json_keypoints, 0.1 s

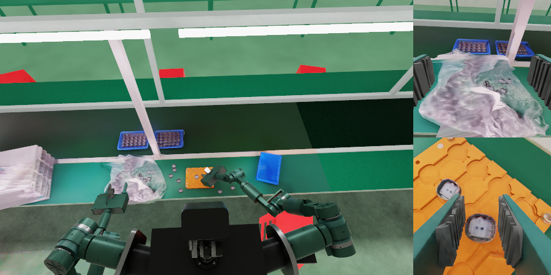R 517 -10 57, 48 45 -76, 68 -73 0, 28. L 363 461 284, 93 -1 -36, 1 -100 4, 80. Camera -137 1 1440, 56 -2 -82, -5 -100 -1
{"right": {"points": [459.7, -64.3, 147.4, 500.4, 7.1, 56.7, 533.2, -27.8, 56.6]}, "left": {"points": [250.4, 462.5, 327.0, 362.8, 411.3, 286.3, 362.3, 511.2, 282.0]}}

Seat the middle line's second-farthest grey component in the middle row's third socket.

{"right": {"points": [461.1, -51.1, 142.8, 510.3, 10.5, 51.7, 524.2, -3.9, 51.7]}, "left": {"points": [250.5, 462.5, 327.1, 362.8, 411.6, 286.3, 362.3, 510.8, 282.0]}}
